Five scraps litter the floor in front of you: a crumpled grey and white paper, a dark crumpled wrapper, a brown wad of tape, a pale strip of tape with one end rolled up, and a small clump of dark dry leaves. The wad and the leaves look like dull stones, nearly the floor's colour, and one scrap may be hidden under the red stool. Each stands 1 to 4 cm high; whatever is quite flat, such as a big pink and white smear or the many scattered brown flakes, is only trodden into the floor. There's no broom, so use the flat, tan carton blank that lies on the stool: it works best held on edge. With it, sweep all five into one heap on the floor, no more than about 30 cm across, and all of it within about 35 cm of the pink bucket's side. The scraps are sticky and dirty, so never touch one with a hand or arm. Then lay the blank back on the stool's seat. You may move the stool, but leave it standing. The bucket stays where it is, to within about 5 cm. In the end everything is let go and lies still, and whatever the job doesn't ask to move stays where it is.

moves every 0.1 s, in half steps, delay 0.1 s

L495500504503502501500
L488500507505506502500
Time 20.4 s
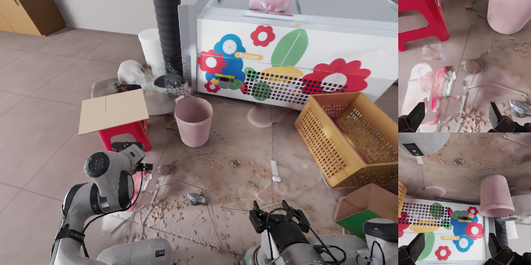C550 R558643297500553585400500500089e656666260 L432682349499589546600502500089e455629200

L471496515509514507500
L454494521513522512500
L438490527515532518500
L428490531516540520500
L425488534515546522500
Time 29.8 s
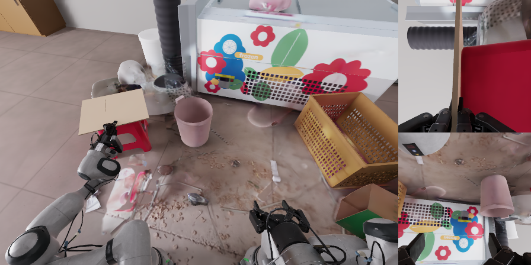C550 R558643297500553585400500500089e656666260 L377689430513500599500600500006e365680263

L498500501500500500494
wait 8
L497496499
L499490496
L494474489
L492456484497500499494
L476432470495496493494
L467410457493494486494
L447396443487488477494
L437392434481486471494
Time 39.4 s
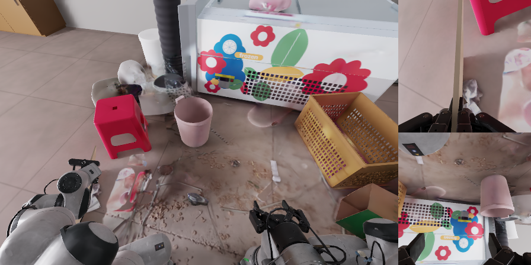C550 R558643297500553585400500500089e656666260 L354713349457581541590541513006e439603246

L583514533497486499494
L568512524497488499494
L575510525497488499494
L583510527497486499494
L584510526497488499494
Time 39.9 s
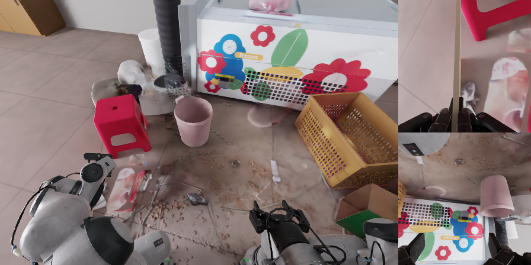C550 R558643297500553585400500500089e656666260 L366713356455581538589541520006e445603249

L591510528497488499494
L594512529497486499494
L589512527497486499494
L594510529497488497494
L596510529497488497494e501500497
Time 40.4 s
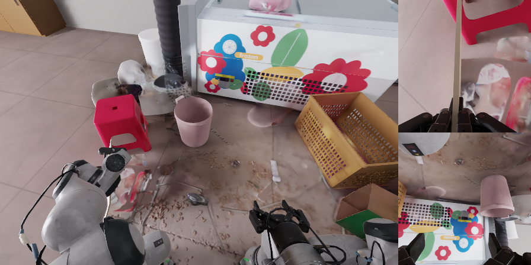C550 R558643297500553585400500500089e656666260 L381713363451580535587542527006e449603250

L591508528497488497494
L595510527497490497494
L598508528497490497494
L592508524496492495494
L594508523498494494494
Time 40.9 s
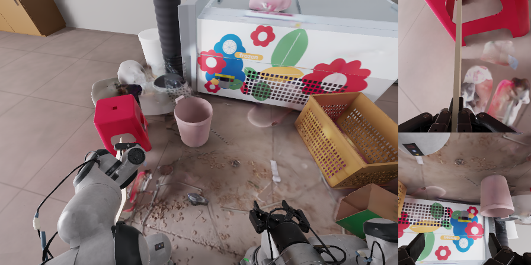C550 R558643297500553585400500500089e656666260 L397714369449580532585542530006e450603249

L598508522498494494494
L592508519498494494494
L599508519496494495494
L601508520496496495494
L595510520496496495494
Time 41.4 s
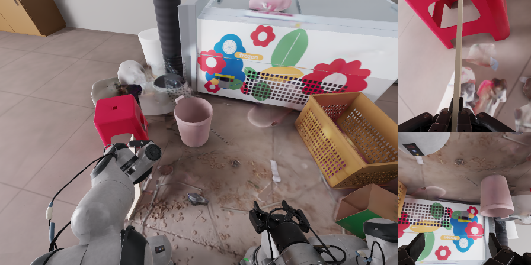C550 R558643297500553585400500500089e656666260 L413713373449580532586542531006e452603250

L595510520496494495494
L594512523494494496494
L589512522494494496494
L594514525494494496494
L597514526494494496494
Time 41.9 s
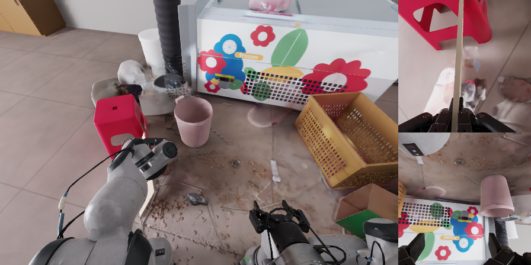C550 R558643297500553585400500500089e656666260 L429713376450580534586541531006e453603251

L593514525494492496494
L595514527494492496494
L598514530492492496494
L593516527492492496494
L595516533492490496494
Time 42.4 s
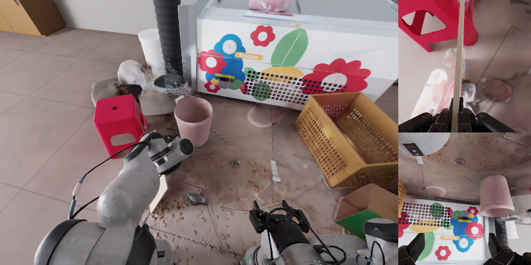C550 R558643297500553585400500500089e656666260 L445713381449579534585541531006e453602258

L597516537492486496494
L590516537492486495494
L589516546492480495494
L590518552492476495494
L583518552493476494494
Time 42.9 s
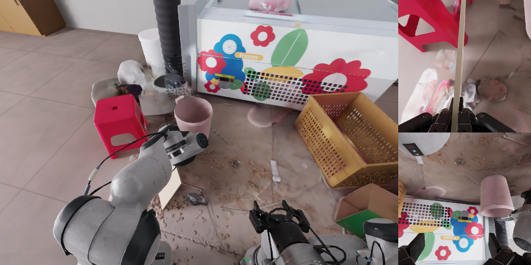C550 R558643297500553585400500500089e656666260 L460712387447579531584542536006e454603269

L587522557492472495494
L589522561492470495494
L574524551493474494494
L571526548493476494494
L566524546493478494494
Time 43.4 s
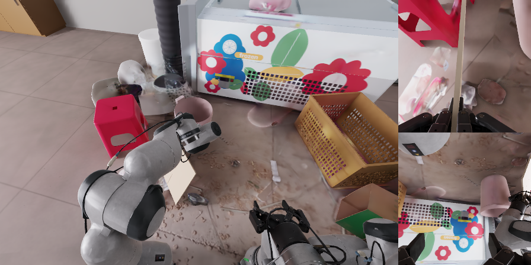C550 R558643297500553585400500500089e656666260 L471712396444579524578541546006e455606285

L559520538493482494494
L554516531495484493494
L537508514495488493494
L522502502496490495494
L508490488496494495494
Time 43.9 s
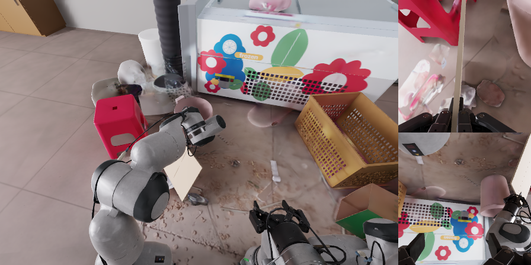C550 R558643297500553585400500500089e656666260 L475712401443580519575542552006e456610294

L496480478496494495494
L484464469496494495494
L471450462494496496494
L474438454495500498494
L482432445495502498494
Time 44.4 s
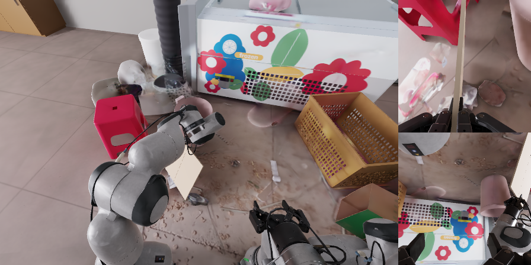C550 R558643297500553585400500500089e656666260 L475707400444581519574539555006e456609291

L512436440496506495494
L540444436497510492494
L545458443496510495494
L558470444498512494494
L567480450497512492494
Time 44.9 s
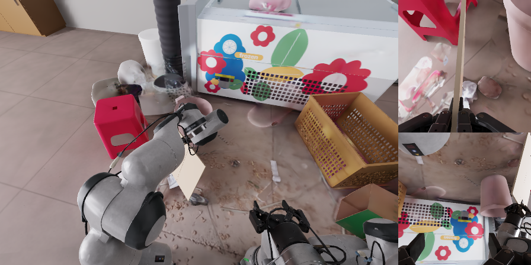C550 R558643297500553585400500500089e656666260 L480696394448582522577534554006e456605280

L576484451498512490494
L558488460497508492494
L560488461499508492494
L566490461498508490494
L578490458500508489494
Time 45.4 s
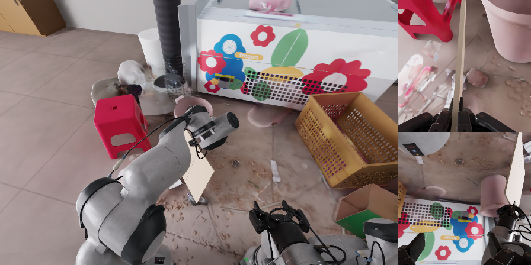C550 R558643297500553585400500500089e656666260 L494693388454584528582529549006e458604275

L561492463499506492494
L565492463500508489494
L570490465500508489494
L580490464501508487494
L563492468500506489494
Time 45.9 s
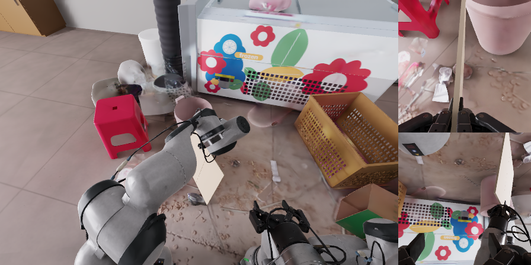C550 R558643297500553585400500500089e656666260 L508691383461586533587522545006e459604272

L569492468500506489494
L574492470500508489494
L585490471500508487494
L570492476498506490494
L575492479498506488494
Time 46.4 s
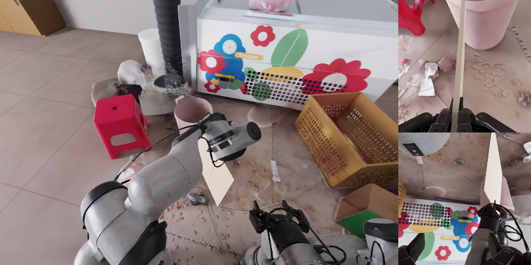C550 R558643297500553585400500500089e656666260 L522689379469587538590515541006e460604270

L583496482499508485494
L590498484499508485494
L578502486495508487494
L572504488496506489494
L566506493494506489494
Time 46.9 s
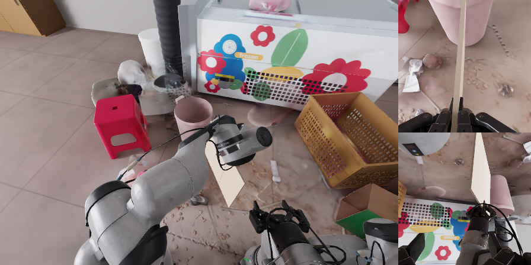C550 R558643297500553585400500500089e656666260 L536687375477587543593507536006e461604270

L560506495495504491494
L554506497495504493494
L546504498495504493494
L539504501496504495494
L535504502
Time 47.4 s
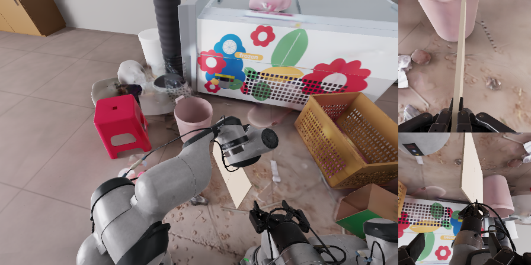C550 R558643297500553585400500500089e656666260 L544688374483588544594502533006e462604272

L532504501497502497494
L533504503
L531502503499504496494
L525502505
L519502506
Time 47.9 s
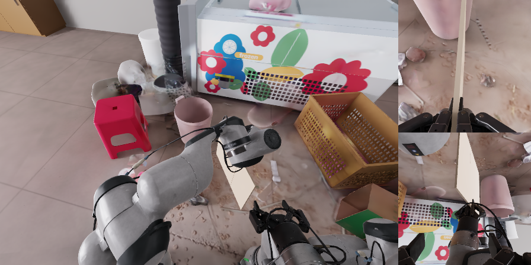C550 R558643297500553585400500500089e656666260 L548688373486589544595499532006e463605274

L513502506
L513504506
L511504507
L510504505
L506502504
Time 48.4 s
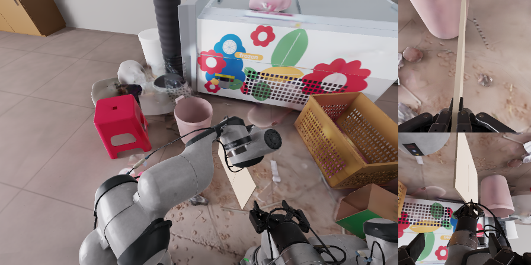C550 R558643297500553585400500500089e656666260 L550688373487589544595499531006e463605274

hold
L496498501
L494498500
L493496498
L494496496
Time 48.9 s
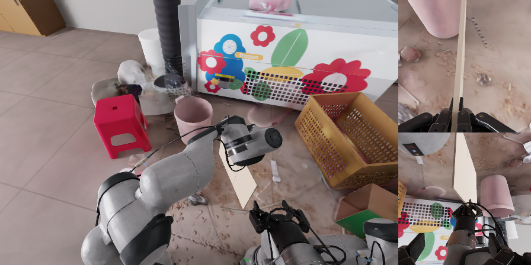C550 R558643297500553585400500500089e656666260 L551688374487589543595499531006e463605276

L495498498
L497498497
L496498500
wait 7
L511496496500502500494
L523492494501506497494
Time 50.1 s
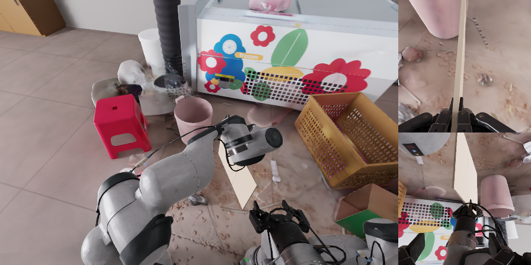C550 R558643297500553585400500500089e656666260 L551688374486589543595499531006e463605276

L552490489502514493494
L578488486504520488494
L579490490503520486494
L589496493503524484494
L597502498500526483494
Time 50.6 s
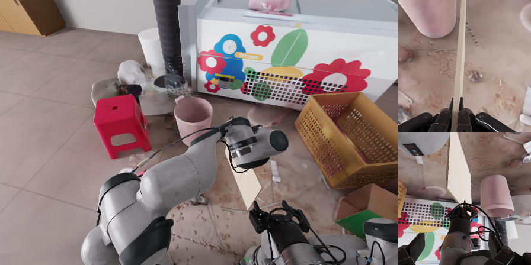C550 R558643297500553585400500500089e656666260 L559685371493589546597495525006e464605276

L611506500499530481494
L595510503499524485494
L600516506498524484494
L605520508500526483494
L619520509499530479494
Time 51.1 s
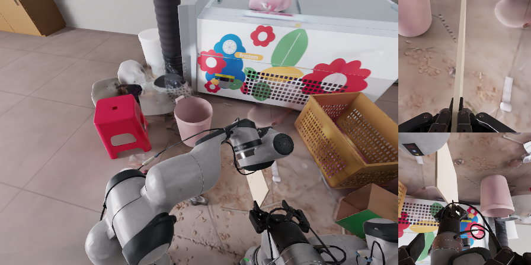C550 R558643297500553585400500500089e656666260 L572685369506588548598486513006e466607279

L601520507498526484494
L603522509496526482494
L607522512498526482494
L618524514497528480494
L602522511496524482494
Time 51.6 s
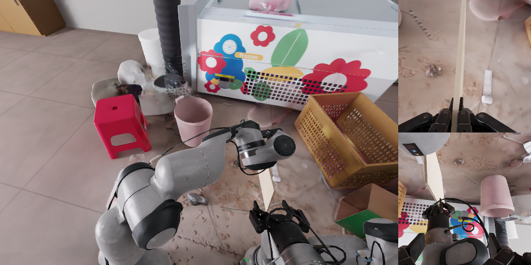C550 R558643297500553585400500500089e656666260 L587687370519586546598479499006e469610287

L606526514495524481494
L609528517495524481494
L618530520496526478494
L600524516496522482494
L601532518495522481494
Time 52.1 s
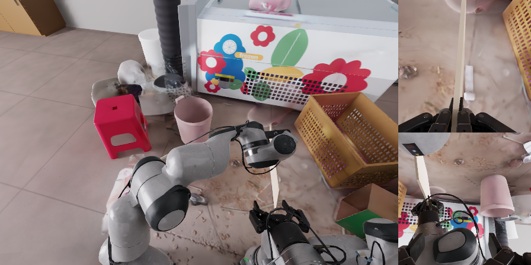C550 R558643297500553585400500500089e656666260 L602692371532585542595471487006e474616296

L602536522495522481494
L598532522497520480494
L589544521498518482494
L582552519498518484494
L562556518497514486494
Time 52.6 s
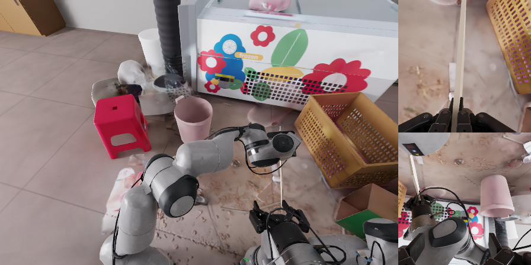C550 R558643297500553585400500500089e656666260 L614699374541584537591465479006e479624305

L546558515498510488494
L533550513500506487494
L523540511500506489494
L518528508500504489494
L509530507501502491494
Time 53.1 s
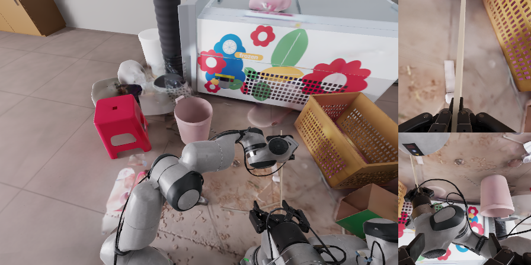C550 R558643297500553585400500500089e656666260 L617709375544583534590463475006e482629309

L503536509498502490494
L497542510498502490494
L486544514498500490494e496504508
L476548515497500492494e492500507
L459546517497496492494
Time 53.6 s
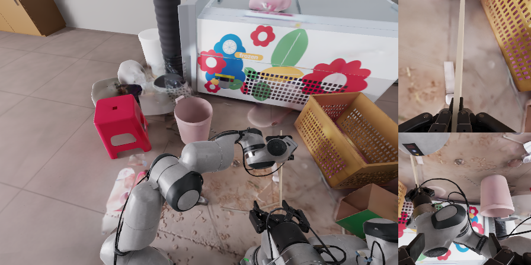C550 R558643297500553585400500500089e656666260 L617709376545582535589462474006e481629309

L448546515495494493494
L431546510492490495494
L420542508492488496494
L399538510493484498494
L380532510494480500494
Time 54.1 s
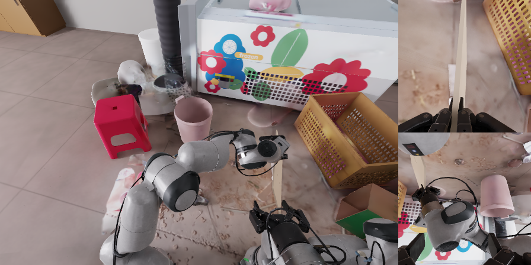C550 R558643297500553585400500500089e656666260 L611711378548580537588459475007e478626308

L387526506494480502493
L374522506496478506493
L367518504496476506492
L362518506496476506492
L355518507495474504492
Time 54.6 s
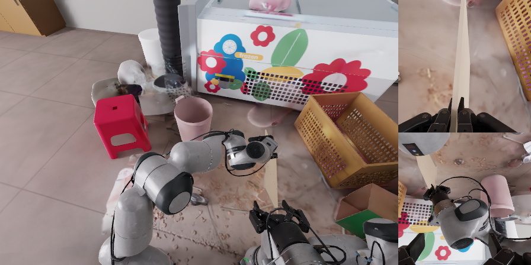C550 R558643297500553585400500500089e656666260 L597713380546580540589458482008e473620304

L353518505495474504492
L353518505495474504492
L353516501495472504492
L352516497494472502491
L357516493494472502491
